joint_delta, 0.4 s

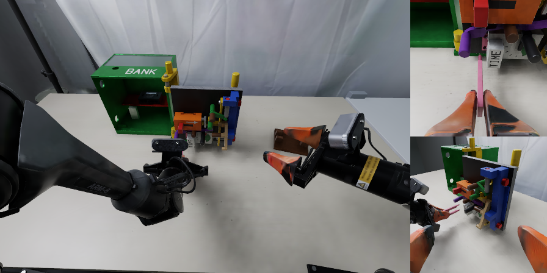R joints -19 74 -13 -76 -65 37, 258 -178 194, 68 70 -23, 71 -70 -3, 99. L joints -53 116 -42 -72 -48 22, 328 60 53, 86 -2 -51, -3 -100 -1, 5. Camera -14 -12 481, 72 0 -70, 0 -100 0

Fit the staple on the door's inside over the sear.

R500500500500500500501 L503503494509505496495
